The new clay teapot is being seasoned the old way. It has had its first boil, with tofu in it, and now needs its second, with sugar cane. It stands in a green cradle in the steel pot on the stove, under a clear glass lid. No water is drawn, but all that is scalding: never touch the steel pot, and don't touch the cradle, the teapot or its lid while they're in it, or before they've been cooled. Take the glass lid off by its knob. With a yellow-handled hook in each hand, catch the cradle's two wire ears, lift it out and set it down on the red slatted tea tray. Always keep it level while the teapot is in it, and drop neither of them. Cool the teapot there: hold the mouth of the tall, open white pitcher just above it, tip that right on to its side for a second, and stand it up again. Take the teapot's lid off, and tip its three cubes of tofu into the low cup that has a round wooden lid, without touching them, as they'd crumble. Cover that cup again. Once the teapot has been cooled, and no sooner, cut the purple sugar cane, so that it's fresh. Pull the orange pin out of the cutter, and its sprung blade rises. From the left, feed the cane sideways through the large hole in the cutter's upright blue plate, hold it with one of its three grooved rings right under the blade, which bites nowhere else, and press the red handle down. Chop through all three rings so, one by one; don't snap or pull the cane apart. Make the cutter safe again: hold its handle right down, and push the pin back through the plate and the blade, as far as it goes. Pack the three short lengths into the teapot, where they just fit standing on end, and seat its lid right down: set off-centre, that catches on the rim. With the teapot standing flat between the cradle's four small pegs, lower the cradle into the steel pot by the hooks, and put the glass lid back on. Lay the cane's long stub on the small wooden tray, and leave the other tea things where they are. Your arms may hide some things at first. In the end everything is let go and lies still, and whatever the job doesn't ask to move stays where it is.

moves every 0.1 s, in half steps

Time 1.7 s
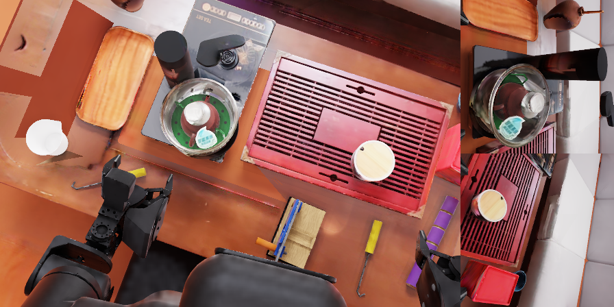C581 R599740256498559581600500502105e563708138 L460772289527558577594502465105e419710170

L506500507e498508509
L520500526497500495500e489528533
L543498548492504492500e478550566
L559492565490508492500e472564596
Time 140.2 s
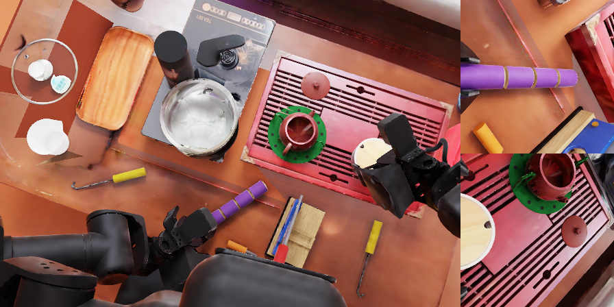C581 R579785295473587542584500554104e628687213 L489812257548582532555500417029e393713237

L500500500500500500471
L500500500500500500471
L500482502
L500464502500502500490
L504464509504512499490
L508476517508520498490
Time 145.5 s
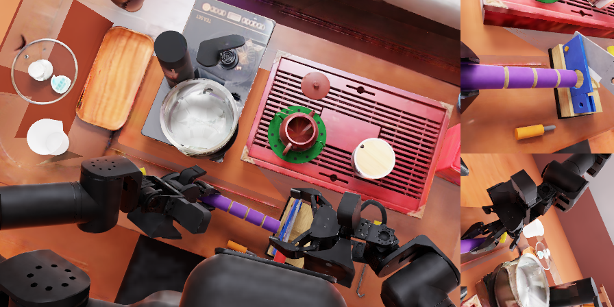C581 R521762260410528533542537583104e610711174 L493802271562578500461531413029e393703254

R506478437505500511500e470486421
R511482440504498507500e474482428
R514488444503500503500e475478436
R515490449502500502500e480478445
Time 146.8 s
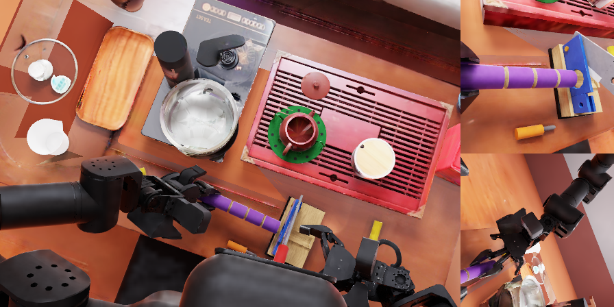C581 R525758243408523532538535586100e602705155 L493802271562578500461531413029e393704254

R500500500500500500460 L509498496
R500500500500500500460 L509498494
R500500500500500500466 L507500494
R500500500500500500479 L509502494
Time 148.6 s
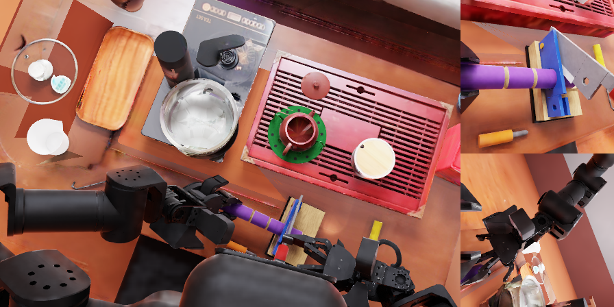C581 R525758243408523532538535586043e602705155 L505802265564577499462531413029e399710255

L506502499
hold
L498500502
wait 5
R500512500502502498500e496504501
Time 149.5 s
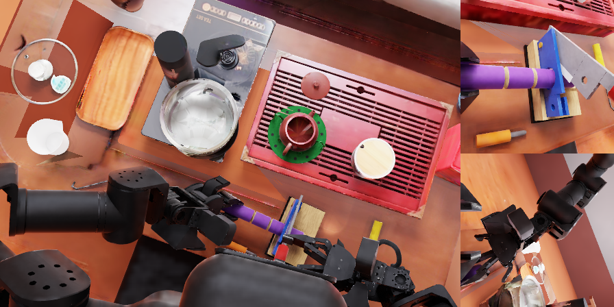C581 R525758243408523532538535586043e602705155 L506802265564577499462531413029e399710255

R498544492e484514500
R493580477502504498500e469528499
R482602463503504497500e459536499
R468604448502500498500e455536502
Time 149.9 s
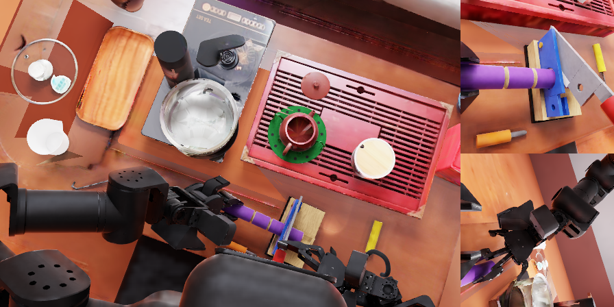C581 R523771239409522536541529587043e596711154 L505802265564577499462531413029e399710255

R464596438498496498500e462532504
R473566451498494498500e476520503
R486532472e490508502
R495514489
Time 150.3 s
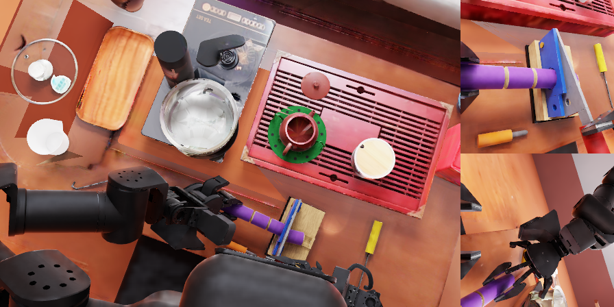C581 R518781232409522534539529587042e591714155 L505802265563577500462531413029e399710255

R499508494
R501508494
R501508494
R501506496
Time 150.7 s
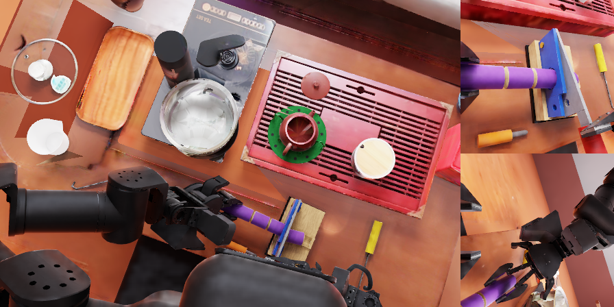C581 R518781232408522533539529587042e591714155 L505802265563577500462531413029e399710255

R500504498
hold
hold
R510506506502500498500e498502502
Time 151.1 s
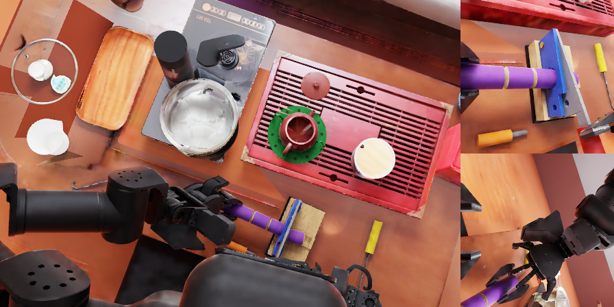C581 R518782232408523533539529587042e591715155 L505802265564577500462531413029e399710255

R533520521509502496500e495512513
R566534541517502492500e490526527
R592546555522502489500e486536540
R606548560524504487500e486540548
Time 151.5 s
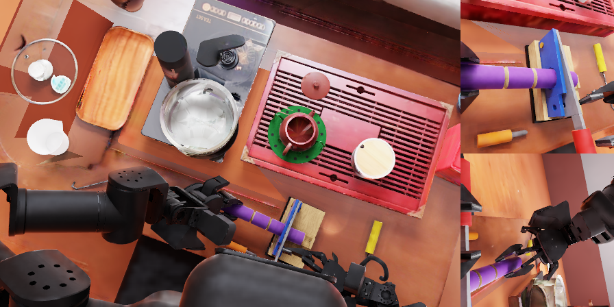C581 R531789238409523535539517591042e589720160 L505802265564577499462531413029e399710255

R602544555524506487500e485538553
R585528549524504488500e487534550
R566520539519502492500e489526543
R541508528511502495500e492518530
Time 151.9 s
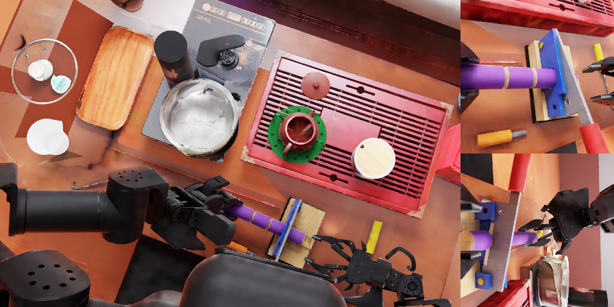C581 R546795244411525538540502592042e587726169 L505802265564577499462531413029e399710255

R518500518506504499500e497508513
R504496509
R499494506
R499494506
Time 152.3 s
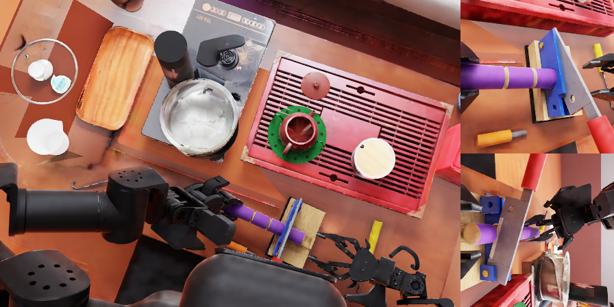C581 R547796245412525540541501591042e587726170 L505802265564577499462531413029e399710255

R499494506
R499494506
R499494504
R499496504
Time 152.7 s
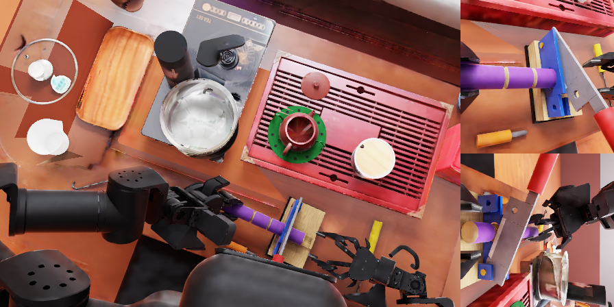C581 R547795246412525540541500591042e586726170 L505802265564577499462531413029e399710255

hold
hold
hold
hold
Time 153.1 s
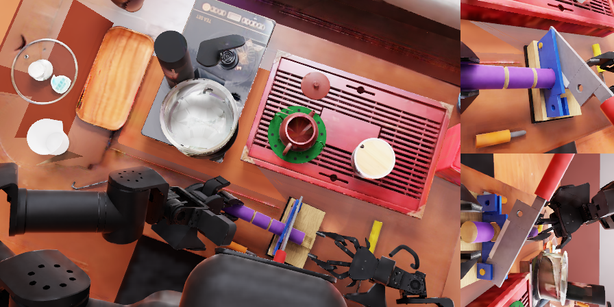C581 R547795246412524540541500591042e586726170 L506802265564577499462531413029e399710255

hold
L497502503
L497502503
hold
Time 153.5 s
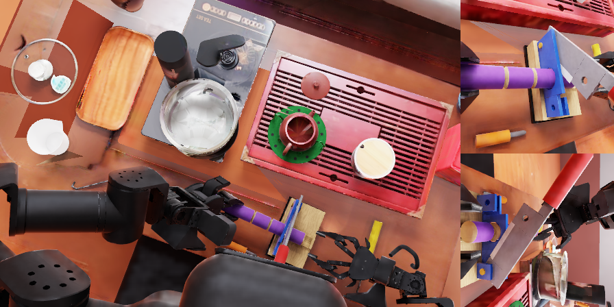C581 R547795246412524540541500591042e586726170 L506802265564577499462531413029e399710255

hold
hold
R489512507e486510511
R461534519e458528532
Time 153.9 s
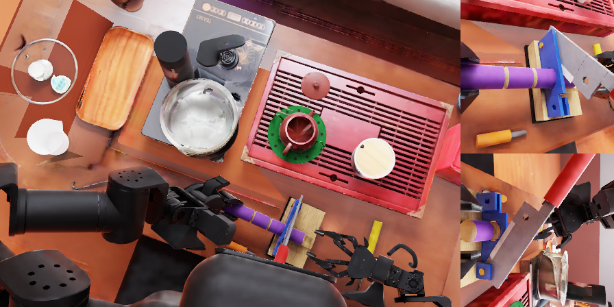C581 R545797247412524540541500591042e585727172 L505802265564577499462531413029e399710255

R451540521e451532538
R472520514e472518523
R497506505
R504502499
